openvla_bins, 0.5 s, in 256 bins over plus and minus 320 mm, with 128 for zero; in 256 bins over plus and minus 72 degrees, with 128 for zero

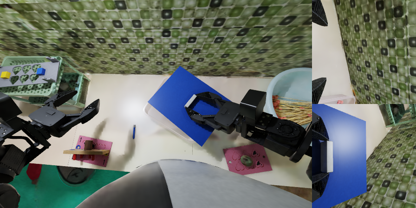R 139 -7 456, -59 -35 73, 65 -74 17, 60. L -241 -35 425, 35 -61 71, 93 32 -18, 92. Camera 607, -6 -26 -96

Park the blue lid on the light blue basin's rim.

134 126 123 129 130 135 52 128 128 128 128 128 128 255
